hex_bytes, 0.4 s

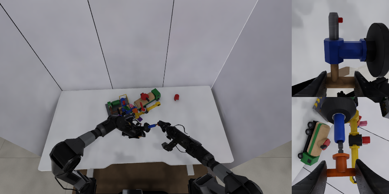R 83 832 379, -60 38 71, -53 -85 1, 35. L -33 901 345, 53 85 0, 85 -53 1, 34. Camera 1071, 0 83 56, 100 1 0

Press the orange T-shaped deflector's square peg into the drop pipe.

83A80083A800800800FFF7FC7F180C8047FB811FFF
